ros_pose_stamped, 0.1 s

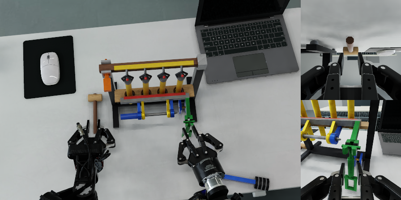R 385 -85 90, 92 24 -30, 24 -97 -3, 26. L 446 193 36, 87 -5 -50, 6 100 1, 29. Camera 93 54 1212, 33 -3 -94, -9 -100 0
right_pose: {position: {x: 0.3850, y: -0.0851, z: 0.0896}, orientation: {x: -0.802, y: -0.087, z: -0.585, w: 0.083}}
right_gripper: {position: 0.0257}
left_pose: {position: {x: 0.4455, y: 0.1931, z: 0.0365}, orientation: {x: 0.026, y: 0.864, z: -0.011, w: 0.502}}
left_gripper: {position: 0.0290}

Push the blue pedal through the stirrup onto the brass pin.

right_pose: {position: {x: 0.3780, y: -0.0868, z: 0.0926}, orientation: {x: -0.802, y: -0.087, z: -0.585, w: 0.083}}
right_gripper: {position: 0.0268}
left_pose: {position: {x: 0.4456, y: 0.1929, z: 0.0365}, orientation: {x: 0.026, y: 0.865, z: -0.011, w: 0.502}}
left_gripper: {position: 0.0295}
